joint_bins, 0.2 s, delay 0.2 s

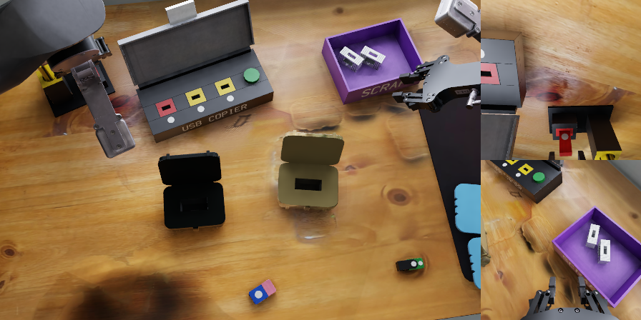R joints 44 56 -48 -71 30 20 60, 513 -268 80, 30 64 -71, 89 -46 -4, 30. L joints -98 30 123 -73 18 -12 -55, 584 241 82, 37 17 -91, -42 91 0, 31. Camera 125 14 812, 36 -2 -93, -5 -100 0

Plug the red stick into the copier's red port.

117 137 131 124 135 115 131 110 131 126 128 132 129 127 130 114
